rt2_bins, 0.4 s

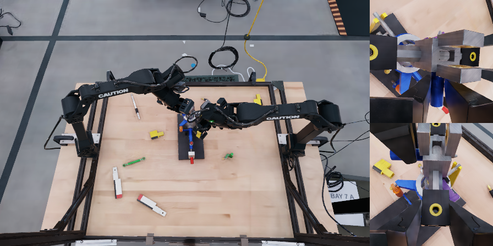R 99 -49 184, 44 54 -72, 77 -63 0, 26. L 116 16 198, -13 -56 -82, -54 -66 53, 13. Camera -300 -2 1023, 40 2 -92, 1 -100 -2

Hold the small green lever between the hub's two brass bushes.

0 128 128 128 128 128 128 126 130 128 129 128 129 130 166
